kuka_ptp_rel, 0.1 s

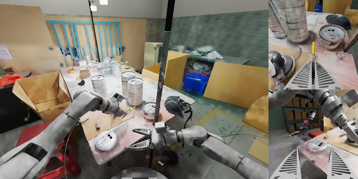R joints -69 -44 -29 -100 26 -1 50, 273 44 92, 18 94 -29, 98 -19 -1, 103. L joints 46 31 24 -105 -21 67 -22, 494 92 83, 54 -42 -73, -63 -78 -2, 6. Base. Camera -118 26 640, 87 1 -50, 0 -100 -1

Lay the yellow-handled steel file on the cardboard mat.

R: GRIP(102.0)
L: PTP_REL {A1 1.19, A2 -3.55, A3 -1.65, A4 -0.04, A5 0.81, A6 2.03, A7 4.29}
L: GRIP(0.0)
